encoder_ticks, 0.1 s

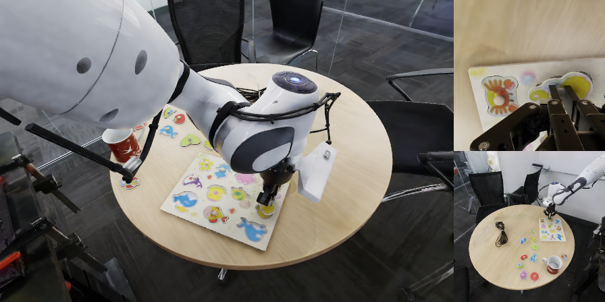R joints -46 74 25 -77 -35 141 -119, 610 -270 36, -2 7 -100, -94 -34 0, 12. Camera 341 -493 589, 39 56 -73, 75 -65 -9
1529,2894,2332,1169,1650,3648,690,12

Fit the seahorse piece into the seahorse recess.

1528,2894,2330,1168,1651,3649,693,0
